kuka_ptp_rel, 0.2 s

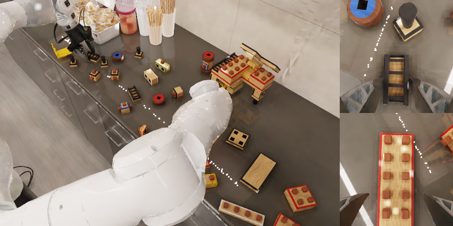R joints 29 -63 -55 -77 86 34 37, 522 -147 61, 12 23 -97, 88 -48 0, 74. L joints -7 -43 52 -30 -58 -8 -67, 523 499 17, 21 -19 -96, -91 -40 -12, 31. Camera 133 -458 807, 42 46 -78, 74 -67 0

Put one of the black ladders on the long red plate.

R: GRIP(74.8)
L: PTP_REL {A1 0.33, A2 -0.39, A3 0.00, A4 0.81, A5 -0.10, A6 -0.17, A7 -0.42}
L: GRIP(0.0)
